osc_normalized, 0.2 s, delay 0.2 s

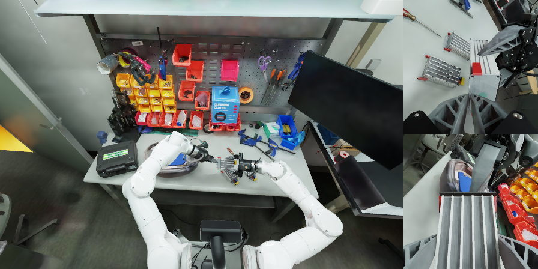R 503 -76 177, 29 90 -33, 76 -1 65, 57. L 494 -6 192, -5 -80 -60, -57 -47 67, 1. Camera -93 56 1112, 66 3 -75, 3 -100 0

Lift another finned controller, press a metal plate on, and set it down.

[-0.002, 0.002, 0.002, 0.004, 0.001, 0.002, 0.64, 0.006, -0.011, -0.006, 0.000, 0.000, 0.000, 1.00]
